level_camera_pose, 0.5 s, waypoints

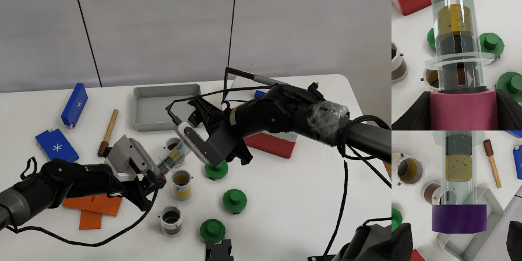R 9 657 455, -53 80 28, -65 -60 47, 67. L -87 721 407, 67 62 40, 57 -8 -82, 42. Camera 919, 0 81 59, 100 0 0
R502664364447580528435440547067 L478680352567562540557492418042

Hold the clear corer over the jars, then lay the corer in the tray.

R498672367447580530436440547067 L478680352567562540557492418000
